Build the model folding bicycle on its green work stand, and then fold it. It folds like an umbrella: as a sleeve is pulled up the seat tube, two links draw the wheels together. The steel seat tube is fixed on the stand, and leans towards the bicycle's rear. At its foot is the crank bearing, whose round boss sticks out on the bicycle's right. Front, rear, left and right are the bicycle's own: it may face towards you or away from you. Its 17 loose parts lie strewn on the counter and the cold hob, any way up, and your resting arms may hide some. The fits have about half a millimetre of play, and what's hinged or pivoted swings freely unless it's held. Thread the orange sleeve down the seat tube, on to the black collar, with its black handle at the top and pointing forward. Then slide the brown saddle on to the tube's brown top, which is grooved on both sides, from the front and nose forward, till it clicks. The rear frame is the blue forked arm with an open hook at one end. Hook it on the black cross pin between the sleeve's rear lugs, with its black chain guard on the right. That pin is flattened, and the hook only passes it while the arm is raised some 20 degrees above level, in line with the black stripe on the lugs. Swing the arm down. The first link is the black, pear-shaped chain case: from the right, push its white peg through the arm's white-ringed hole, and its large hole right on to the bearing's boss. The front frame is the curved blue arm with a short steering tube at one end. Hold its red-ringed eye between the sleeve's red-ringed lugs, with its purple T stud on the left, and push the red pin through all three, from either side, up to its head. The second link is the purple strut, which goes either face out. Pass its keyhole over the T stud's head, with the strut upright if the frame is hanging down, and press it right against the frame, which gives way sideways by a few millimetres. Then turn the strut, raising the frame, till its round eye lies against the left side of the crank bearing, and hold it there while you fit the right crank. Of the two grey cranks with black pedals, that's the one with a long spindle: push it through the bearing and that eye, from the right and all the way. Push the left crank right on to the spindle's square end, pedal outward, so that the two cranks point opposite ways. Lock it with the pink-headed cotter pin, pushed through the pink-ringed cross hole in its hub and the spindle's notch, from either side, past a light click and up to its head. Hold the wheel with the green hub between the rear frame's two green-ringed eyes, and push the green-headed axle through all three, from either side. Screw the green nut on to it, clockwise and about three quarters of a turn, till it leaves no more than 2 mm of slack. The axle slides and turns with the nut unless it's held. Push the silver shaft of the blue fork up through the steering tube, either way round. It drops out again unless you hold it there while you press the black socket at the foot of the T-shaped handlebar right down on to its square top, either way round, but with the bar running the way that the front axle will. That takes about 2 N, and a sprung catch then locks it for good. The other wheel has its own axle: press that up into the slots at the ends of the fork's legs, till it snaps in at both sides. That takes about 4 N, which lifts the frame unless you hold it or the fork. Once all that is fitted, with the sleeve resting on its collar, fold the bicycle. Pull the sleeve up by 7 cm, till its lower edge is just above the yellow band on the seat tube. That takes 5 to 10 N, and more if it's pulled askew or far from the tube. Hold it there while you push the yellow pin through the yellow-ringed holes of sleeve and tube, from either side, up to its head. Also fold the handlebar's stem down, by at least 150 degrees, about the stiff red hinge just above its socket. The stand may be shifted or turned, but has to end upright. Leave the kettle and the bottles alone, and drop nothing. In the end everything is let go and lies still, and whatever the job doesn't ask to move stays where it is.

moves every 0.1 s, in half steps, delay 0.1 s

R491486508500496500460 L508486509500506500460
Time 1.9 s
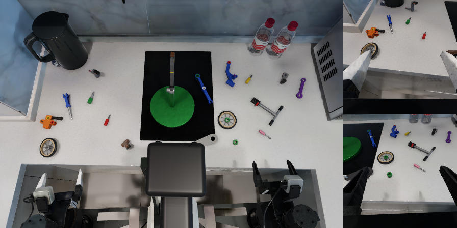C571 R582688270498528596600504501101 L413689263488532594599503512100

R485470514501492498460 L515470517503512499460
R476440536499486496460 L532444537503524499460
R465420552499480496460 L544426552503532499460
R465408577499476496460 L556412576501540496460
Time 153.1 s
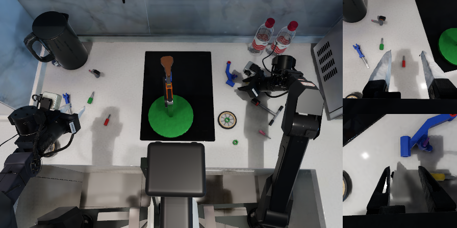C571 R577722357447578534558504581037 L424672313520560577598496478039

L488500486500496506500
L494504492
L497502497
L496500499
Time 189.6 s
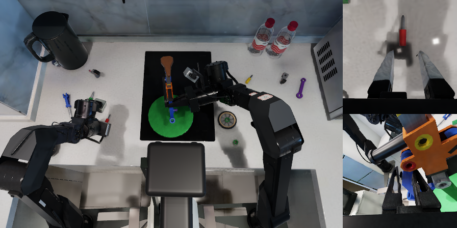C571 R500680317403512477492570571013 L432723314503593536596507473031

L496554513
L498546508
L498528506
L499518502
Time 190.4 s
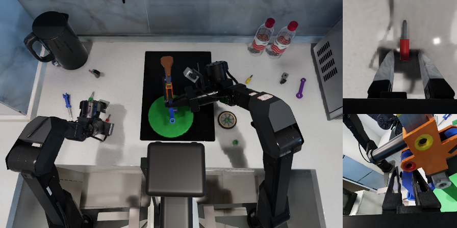C571 R500680317403512477492570571013 L432733317503594535596507473024

L498502499500500500483
L498500499500500500489
L498500499500500500489
L498500499500500500489
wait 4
L500492500
L501484503
L505468504504504501490
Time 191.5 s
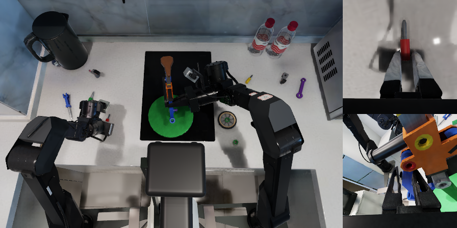C571 R500680317403512477492570571013 L431733316503594534596507472012

L510452509508508502490
L530436524519526506490
L549428537529540509490
L576428545541556515490
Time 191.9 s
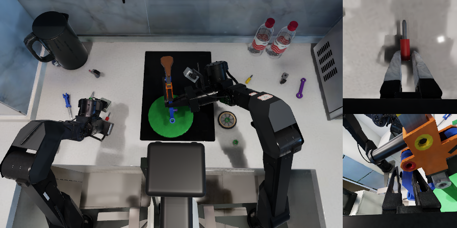C571 R500680317403512477492570571013 L434726318504592539591513461012

L593430550552568523490
L609426539557572526490
L614422530558570529490
L618406518562564530490
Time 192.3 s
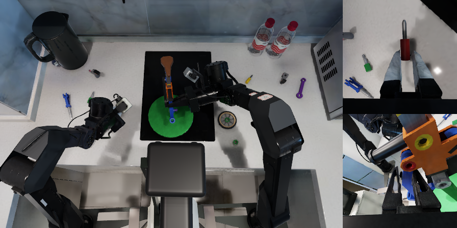C571 R500680317403512477492570571013 L451712327513575565559547434012

L617396508564558529490
L611390489564552529490
L598388481565544527490
L581398471556534522490
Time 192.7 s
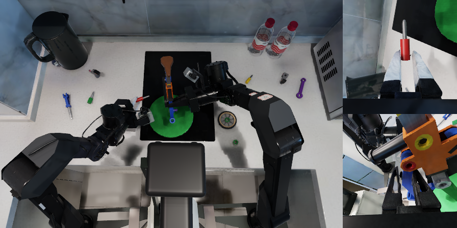C571 R500680317403512477492570571013 L472692329529545584517584449012

L565408468549524518490
L544432472534516511490
L532450479523510505490
L516472488514506502490
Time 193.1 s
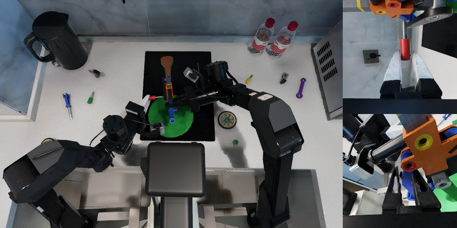C571 R500680317403512477492570571013 L483677324538524589498597475012

L509482492507504498490
L504492495
L503494497
L503492497
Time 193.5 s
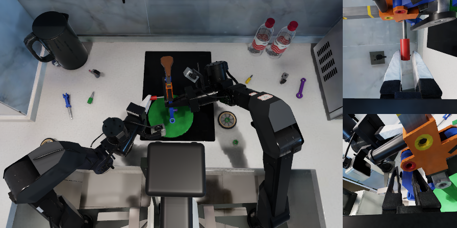C571 R500680317403512477492570571013 L484675323539520590497598479012

L505492497
L505494497
L503494497
L503494499
L503494499
L503494499
L503492499
L503494499
L503492499
L503494499
L503492499
L503494499
L503492499
L503494499
L503492499
L503492499
L503494499
L503492499
L503494499
L503492499
L503494499
L503492499
L503492499
L503492499
L503492499
L503492499
L503494499
L503498499
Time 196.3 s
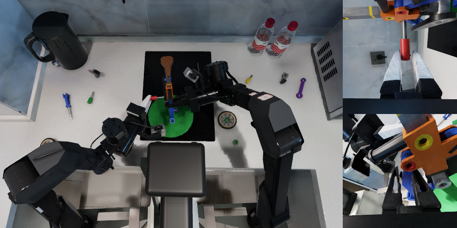C571 R500680317403512477492570571013 L484675323539520590497598480012

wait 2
L506498500
L510496501
L508496501
L506500500
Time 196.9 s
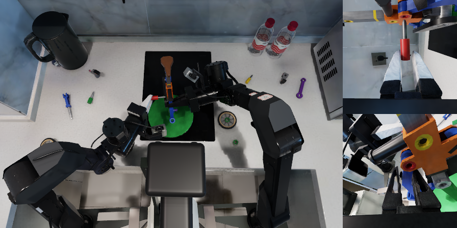C571 R500680317403512477492570571013 L485674323540519590498598480012

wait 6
L498504499
L497506501499500502490
L497506501
L497506501
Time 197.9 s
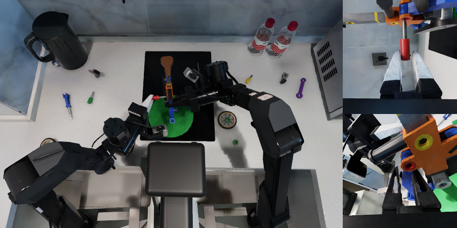C571 R500680317403512477492570571013 L486674323540519590497598480012

L497504501
L496504501
L496502501
L496502501
L497502501
L497502501
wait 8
L502498501
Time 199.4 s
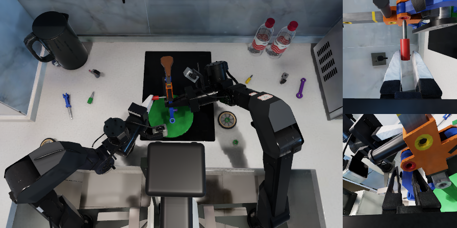C571 R500680317403512477492570571013 L486674323540519590497598480012

L504498501
L506498500
L506498500
L506498500
L506498500
L508496496
L506492495
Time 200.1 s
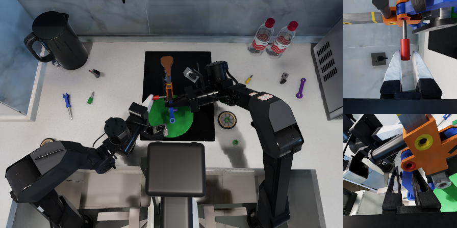C571 R500680317403512477492570571013 L486674323539519590497598480012

L506496494
L506500494
L508500496
L507498498
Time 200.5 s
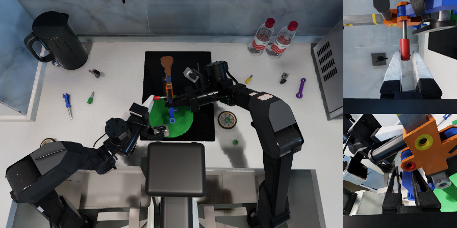C571 R500680317403512477492570571013 L487674323539519590497598480012

L512498502
L518498504
L514500502
L515500500
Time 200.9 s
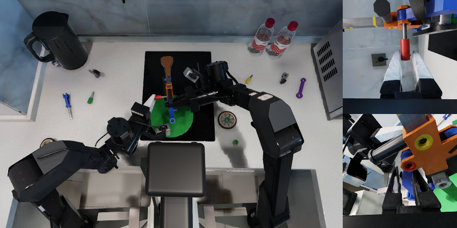C571 R500680317403512477492570571013 L488674323539519590497598480012

L516498501
L519500500
L519500500
L519500500
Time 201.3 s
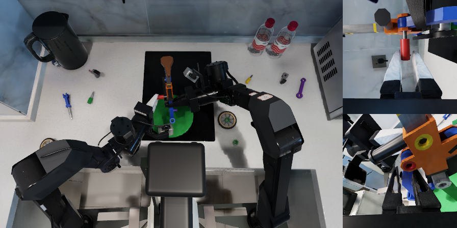C571 R500680317403512477492570571013 L490674324540519590497598480012

L521500500
L515500500
L509500499
L504500499
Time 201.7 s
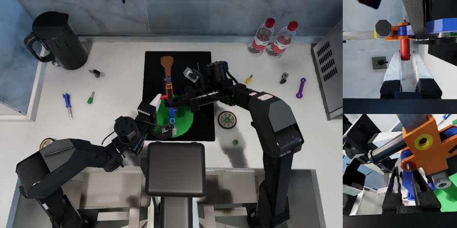C571 R500680317403512477492570571013 L493674324540519590497598480012

L504500499
L504498499
L504500499
L504500499
L504498499
L504500499
L504500499
L504498499
L504498499
L504500499
L500500500
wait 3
R500498500504500501490 L500498500500500500514
R500498500508500501490 L498496499500500500510
R500500500510500501490 L496496499501498498507
R500502500508500501490 L496494499
